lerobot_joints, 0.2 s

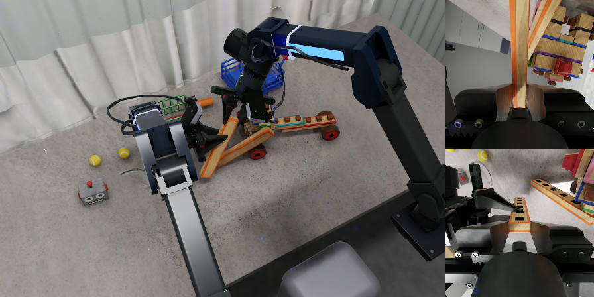R joints 20 134 115 -64 -28 -143, 424 -13 199, -8 49 -87, -29 -85 -45, 31. L joints -9 156 123 -78 77 102, 422 15 160, -25 -94 -21, 95 -21 -21, 15. Camera -169 354 1037, 51 -29 -81, -51 -86 -1
{"right_j1.pos": 20.4, "right_j2.pos": 133.9, "right_j3.pos": 115.3, "right_j4.pos": -64.2, "right_j5.pos": -28.0, "right_j6.pos": -142.7, "right_grip.pos": 37, "left_j1.pos": -8.6, "left_j2.pos": 156.4, "left_j3.pos": 122.9, "left_j4.pos": -77.6, "left_j5.pos": 76.6, "left_j6.pos": 101.8, "left_grip.pos": 18}

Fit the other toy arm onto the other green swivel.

{"right_j1.pos": 20.4, "right_j2.pos": 133.8, "right_j3.pos": 115.3, "right_j4.pos": -64.3, "right_j5.pos": -27.9, "right_j6.pos": -142.7, "right_grip.pos": 0, "left_j1.pos": -8.6, "left_j2.pos": 156.2, "left_j3.pos": 122.6, "left_j4.pos": -77.1, "left_j5.pos": 76.5, "left_j6.pos": 101.5, "left_grip.pos": 36}
